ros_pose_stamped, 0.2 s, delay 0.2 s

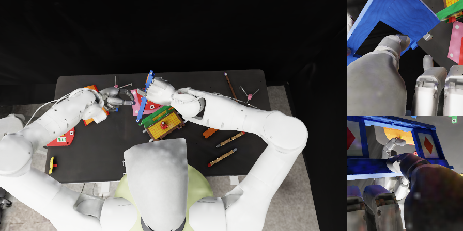R 468 61 339, 51 39 -77, -36 -72 -60, 10, tips -36 -86 193, -39 -110 199, -20 -74 103, 1 -77 96, 20 -84 87. L 467 133 257, -19 -85 -50, 70 24 -67, 33, tips -46 72 200, -44 113 200, -20 74 102, 0 76 96, 18 82 86. Camera 58 -20 1217, 33 -2 -94, -3 -100 1
right_pose: {position: {x: 0.4678, y: 0.0608, z: 0.3387}, orientation: {x: -0.905, y: 0.259, z: -0.203, w: 0.271}}
right_gripper: {position: 0.0104}
right_thumb: {thumb_x: -0.0361, thumb_y: -0.0861, thumb_z: 0.1932}
right_index: {index_x: -0.0387, index_y: -0.1104, index_z: 0.1986}
right_middle: {middle_x: -0.0198, middle_y: -0.0742, middle_z: 0.1027}
right_ring: {ring_x: 0.0009, ring_y: -0.0771, ring_z: 0.0963}
right_little: {little_x: 0.0202, little_y: -0.0841, little_z: 0.0868}
left_pose: {position: {x: 0.4671, y: 0.1334, z: 0.2573}, orientation: {x: 0.380, y: 0.778, z: -0.486, w: 0.116}}
left_gripper: {position: 0.0334}
left_thumb: {thumb_x: -0.0463, thumb_y: 0.0716, thumb_z: 0.1999}
left_index: {index_x: -0.0438, index_y: 0.1133, index_z: 0.1998}
left_middle: {middle_x: -0.0196, middle_y: 0.0738, middle_z: 0.1016}
left_ring: {ring_x: 0.0002, ring_y: 0.0757, ring_z: 0.0963}
left_little: {little_x: 0.0176, little_y: 0.0818, little_z: 0.0861}

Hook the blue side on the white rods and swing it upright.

right_pose: {position: {x: 0.4654, y: 0.0643, z: 0.3304}, orientation: {x: -0.892, y: 0.277, z: -0.190, w: 0.304}}
right_gripper: {position: 0.0000}
right_index: {index_x: -0.0385, index_y: -0.1100, index_z: 0.1985}
right_middle: {middle_x: -0.0197, middle_y: -0.0741, middle_z: 0.1028}
left_pose: {position: {x: 0.4570, y: 0.1383, z: 0.2764}, orientation: {x: 0.353, y: 0.767, z: -0.521, w: 0.124}}
left_gripper: {position: 0.0360}
left_thumb: {thumb_x: -0.0460, thumb_y: 0.0725, thumb_z: 0.1996}
left_index: {index_x: -0.0438, index_y: 0.1131, index_z: 0.1997}
left_middle: {middle_x: -0.0196, middle_y: 0.0737, middle_z: 0.1016}
